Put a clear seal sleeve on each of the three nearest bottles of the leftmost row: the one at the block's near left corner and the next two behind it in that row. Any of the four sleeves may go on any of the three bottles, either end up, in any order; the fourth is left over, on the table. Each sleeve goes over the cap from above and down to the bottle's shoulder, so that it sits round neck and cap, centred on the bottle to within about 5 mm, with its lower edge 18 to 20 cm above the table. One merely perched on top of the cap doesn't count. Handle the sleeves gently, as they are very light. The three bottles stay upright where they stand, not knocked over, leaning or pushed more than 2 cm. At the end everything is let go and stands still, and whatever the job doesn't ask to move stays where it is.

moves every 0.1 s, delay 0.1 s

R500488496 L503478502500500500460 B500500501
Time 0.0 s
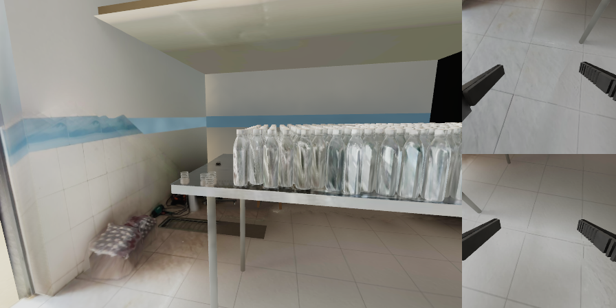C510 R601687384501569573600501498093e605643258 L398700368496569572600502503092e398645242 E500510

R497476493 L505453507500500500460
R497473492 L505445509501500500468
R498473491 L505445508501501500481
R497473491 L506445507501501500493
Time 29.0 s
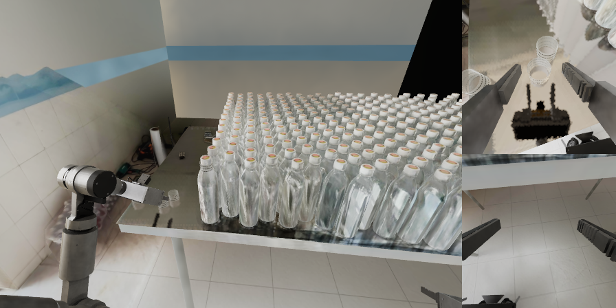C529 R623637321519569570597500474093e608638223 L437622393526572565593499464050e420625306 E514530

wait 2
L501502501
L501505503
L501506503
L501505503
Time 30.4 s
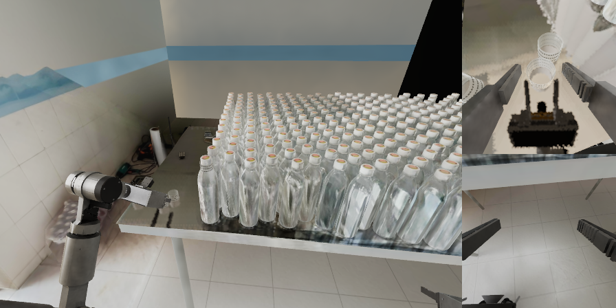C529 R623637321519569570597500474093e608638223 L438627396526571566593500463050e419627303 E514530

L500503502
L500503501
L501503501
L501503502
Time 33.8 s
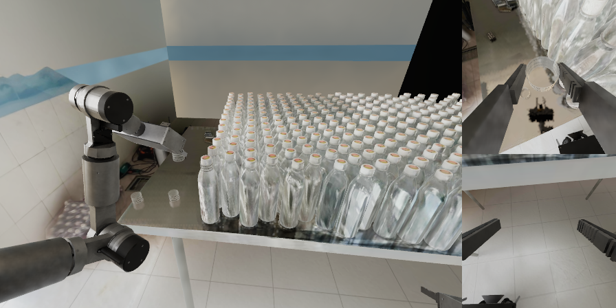C529 R623637321519569570597500474093e608638223 L460581398531571563590500456037e434592329 E514530

L546464499500504499500
L548466499500504500500
L549468499500504500500
L527483500
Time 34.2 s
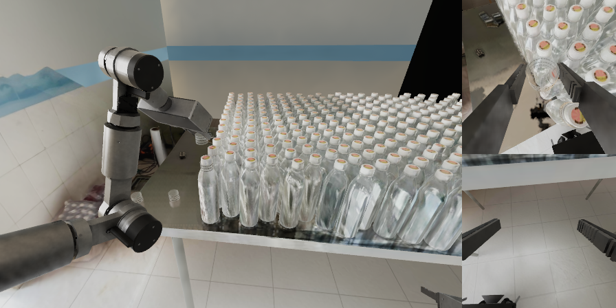C529 R624636325519569570596500474093e610637227 L481566402535571561587500451037e445577334 E514530

L507498500
L500504500
L500504500
L500504500
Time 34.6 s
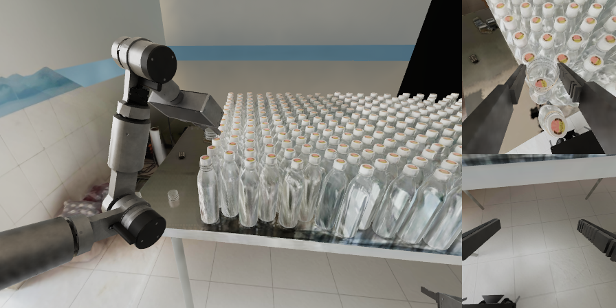C529 R624636325519569570596500474093e610637227 L486564402536571560586499449037e448574333 E514530

L500504500
L500503500
L500503500
L500504500
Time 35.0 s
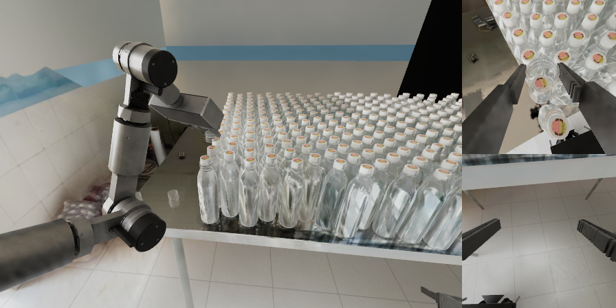C529 R624636325519569570596500474093e610637227 L486566402536571560586499449037e448575333 E514530

L500503500
L500503500
L500503500
L500504500
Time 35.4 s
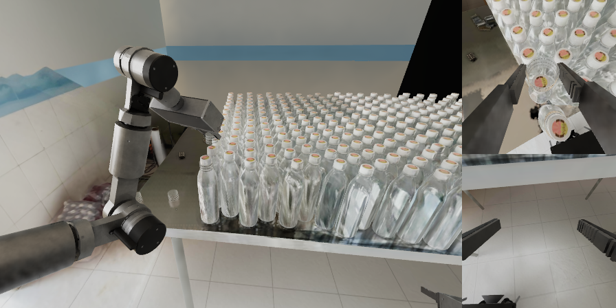C529 R624636325519569570596500474093e610637227 L486568402536571560586499450037e448577333 E514530

L500503500
hold
hold
hold
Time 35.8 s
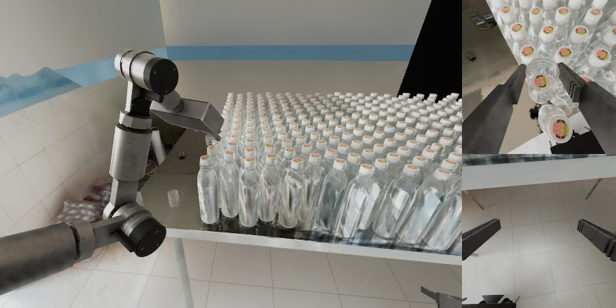C529 R624636325519569570596500474093e610637227 L486569402536571560586499450037e447578333 E514530

hold
L499501501
L499503501
L499506500
L500508500
L500509500
L500509500
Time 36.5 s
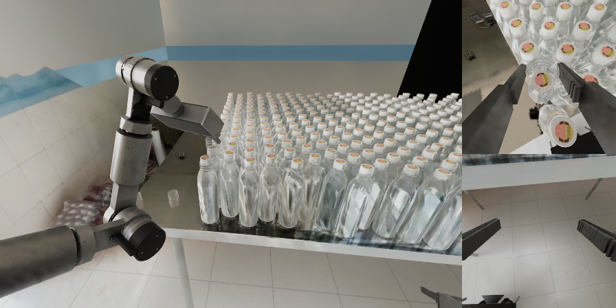C529 R624636325519569570596500474093e610637227 L486572402536571560586499450037e447580332 E514530

L500507500
L500506500
L500506500
L500506500
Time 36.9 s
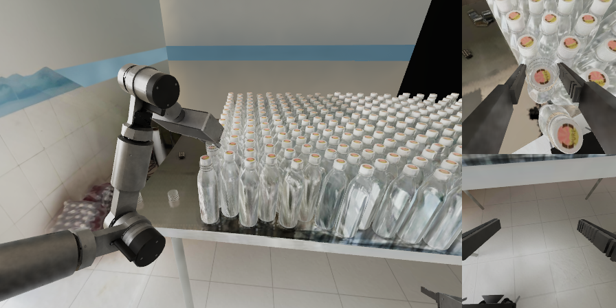C529 R624636325519569570596500474093e610637227 L486575402536571560586499450037e447583331 E514530

L500505500
L500504500
L500503500
L500503500
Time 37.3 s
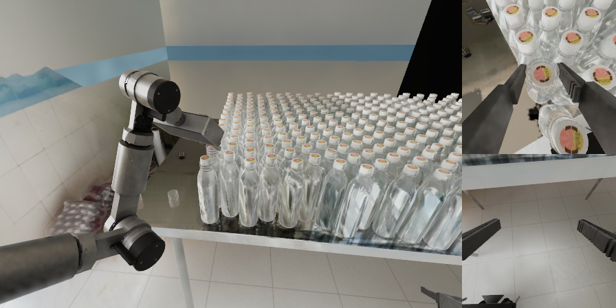C529 R624636325519569570596500474093e610637227 L486577402536571560586499450037e447585331 E514530

L500503500
L500503500
L500503500
L500504500
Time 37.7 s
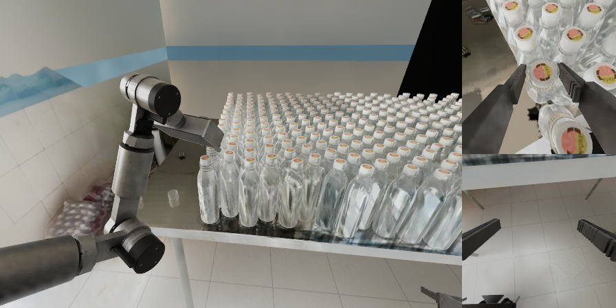C529 R624636325519569570596500474093e610637227 L486578402536571560586499450037e446586330 E514530

L500504500
L500504500
L500503500
L500503500
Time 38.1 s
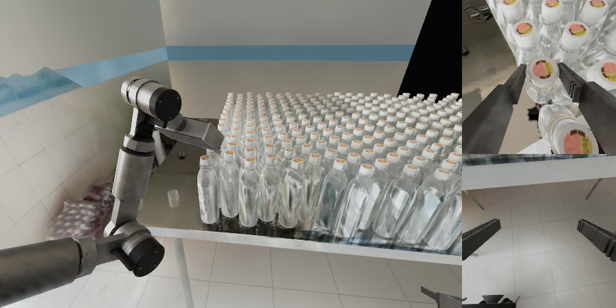C529 R624636325519569570596500474093e610637227 L486580402536571560586499450037e446588330 E514530

hold
hold
hold
hold
L500500500500500500514
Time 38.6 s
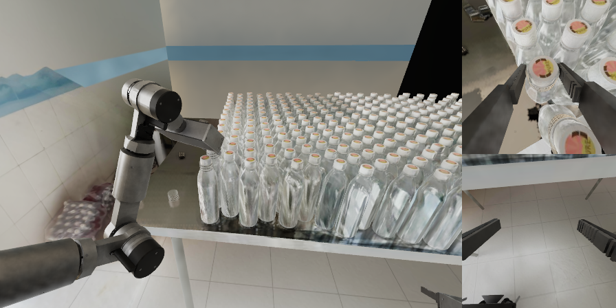C529 R624636325519569570596500474093e610637227 L486581402536571560586499450037e446588330 E514530

L500499500500500500513
L500480500500500500506
L500462500
L486463503501496500500
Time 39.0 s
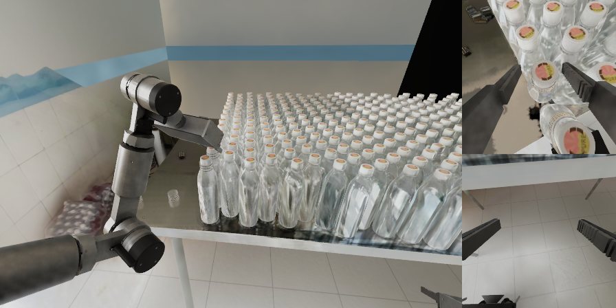C529 R624636325519569570596500474093e610637227 L485576402535571560586500450050e446584331 E514530

L473474505501492500500
L468479505500491500500
L467479505500491500500
L481487503500494500500
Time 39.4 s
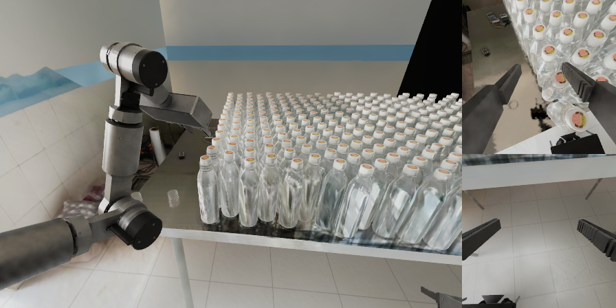C529 R624636325519569570596500474093e610637227 L475564403529571564591500459050e445575335 E514530

L495496501
hold
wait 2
L499506502e499506499
L494525508500499499500e495523497
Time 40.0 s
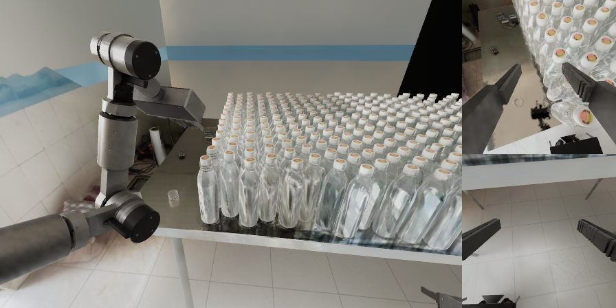C529 R624636325519569570596500474093e610637227 L472563404527571565593500462050e443575335 E514530

L487548512499498498500e490543492
L479568513499497498500e486558485
L472578509499496499500e483566476
L465585503499495500500e480568468
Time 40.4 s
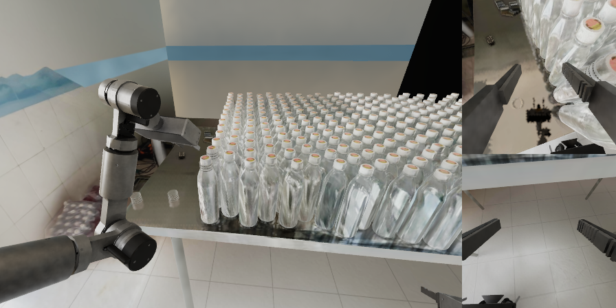C529 R624636325519569570596500474093e610637227 L465584409527570566594497465050e439592330 E514530

L462578496499495501500e479561463
L462569491499495502500e479552462
L468552489500496502500e483538467
L480532492e490523477
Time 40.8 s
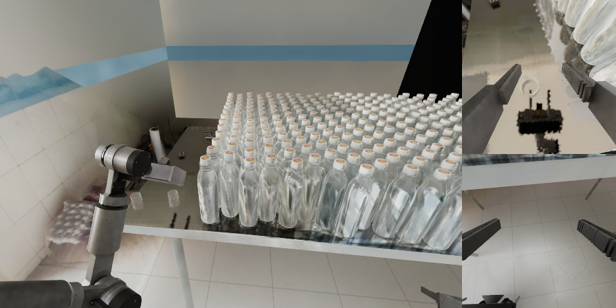C529 R624636325519569570596500474093e610637227 L450615407521571567596498472050e431616317 E514530

L492512497e496508491
L499502499
hold
hold
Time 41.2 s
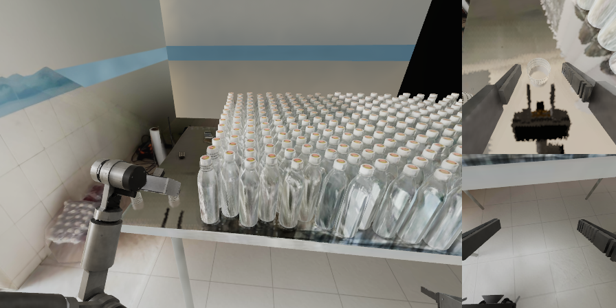C529 R624636325519569570596500474093e610637227 L447621405520571567596499473050e429621312 E514530

hold
L500503502
L500506503500500501500
L500507503
L500505503
L500505503
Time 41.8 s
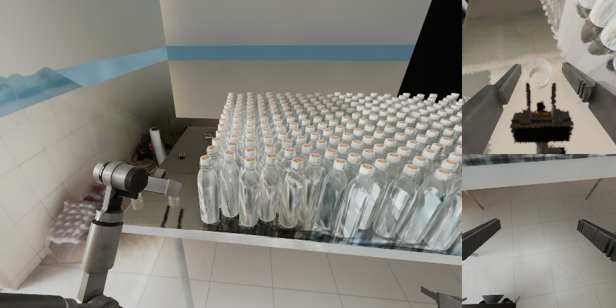C529 R624636325519569570596500474093e610637227 L447622407519571568596500473050e429621311 E514530

L500504503
L500504502
L500504502
L500503502
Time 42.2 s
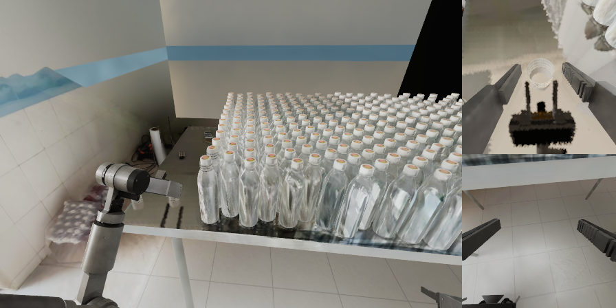C529 R624636325519569570596500474093e610637227 L447624408519571568596500473050e428622311 E514530

L500503502
L500503502
L500503502
L500503501
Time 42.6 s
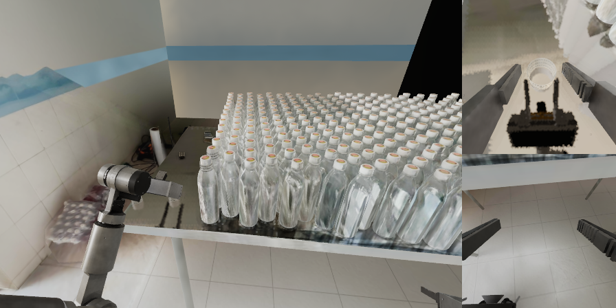C529 R624636325519569570596500474093e610637227 L447626409519571568596500473050e428622310 E514530

L501503501
L500503502
L500503502
L500503501500499501500
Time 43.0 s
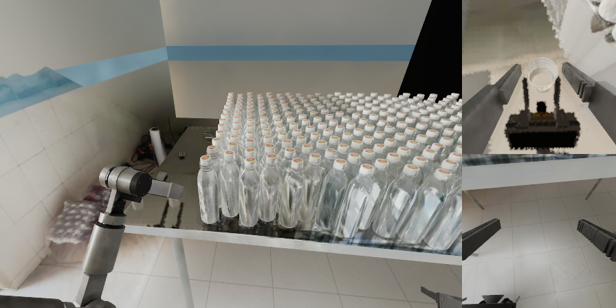C529 R624636325519569570596500474093e610637227 L447627409519571568596500473050e428623310 E514530

L500503501
hold
hold
hold
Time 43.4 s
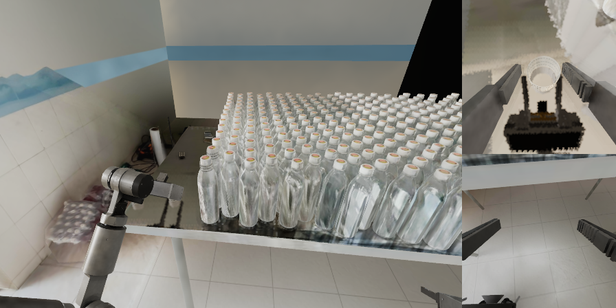C529 R624636325519569570596500474093e610637227 L447628410518571568596501474050e427623309 E514530

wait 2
L500500501500500500495
L500500500500500500495
L500499500500500500495
L500499500500500500495
L500500500500500500495
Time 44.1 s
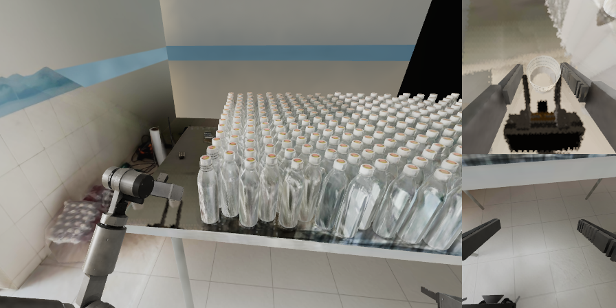C529 R624636325519569570596500474093e609637227 L447629410518571568596501473045e427623309 E514530

L501500500500500500495
L500499500500500500495
L500499500500500500495
L500500500500500500495
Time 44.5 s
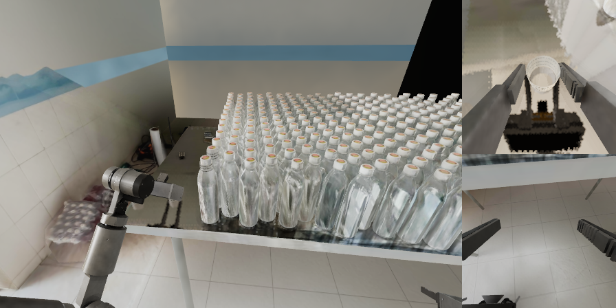C529 R624636325519569570596500474093e610637227 L447628410518571568596501474039e428623309 E514530

L500500500500500500495
L500499500500500500495
hold
hold
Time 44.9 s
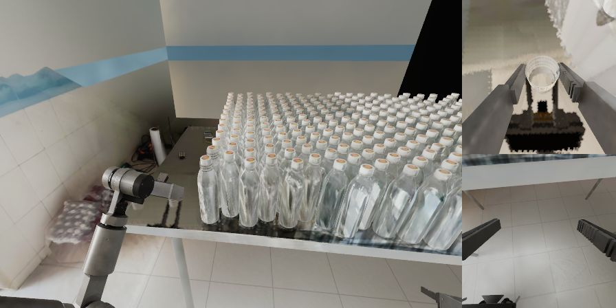C529 R624636325519569570596500474093e610637227 L447628410518571568596501474037e428622310 E514530

L500475500500500500508
L500451500
L502442501500501500500
L504441501
L509442502501504499500
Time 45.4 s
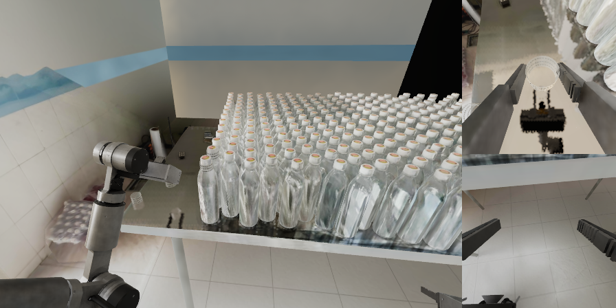C529 R624636325519569570596500474093e610637227 L447610410518572567596501473037e430612320 E514530

L515443503501507499500
L525448504501507500500
L533451505501507500500
L540457505500507499500
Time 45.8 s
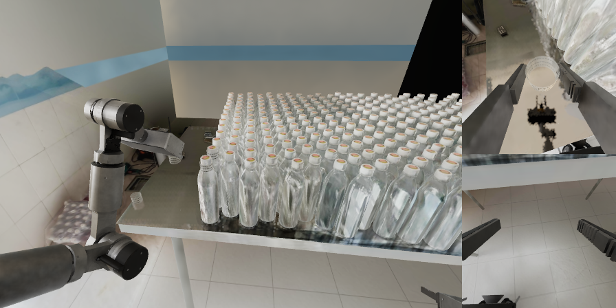C529 R624636325519569570596500474093e610637227 L455588411524571566594501465037e435595331 E514530

L543461506500507499500
L546464506500507500500
L546466506501507500500
L548467506501507499500
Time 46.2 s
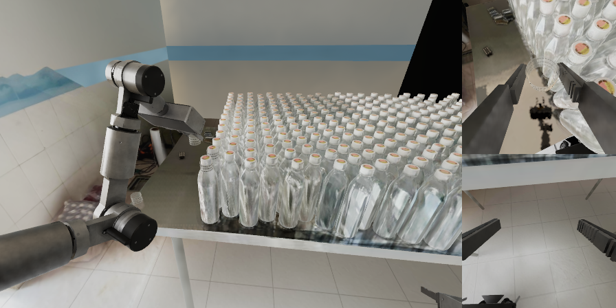C529 R624636325519569570596500474093e610637227 L474573414531572562589500455037e442579335 E514530

L549468506500507499500
L527483503501504500500
L506497500
L500504500
